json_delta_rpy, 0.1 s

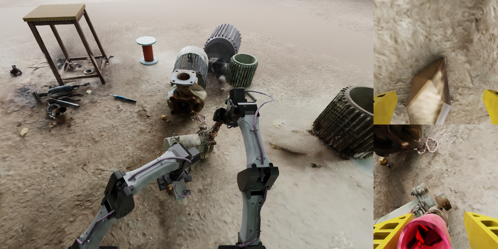R 529 -256 271, 55 16 -82, -12 -95 -27, 55. L 262 -15 106, -8 16 -98, -37 91 18, 94. Camera -52 -59 886, 67 -2 -75, -1 -100 2

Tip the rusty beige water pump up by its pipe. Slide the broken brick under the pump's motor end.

{"right": {"position": {"x": -3.9, "y": -1.6, "z": 2.8}, "grip": 0.74}, "left": {"position": {"x": 0.2, "y": -0.2, "z": 0.3}, "grip": 1.00}}
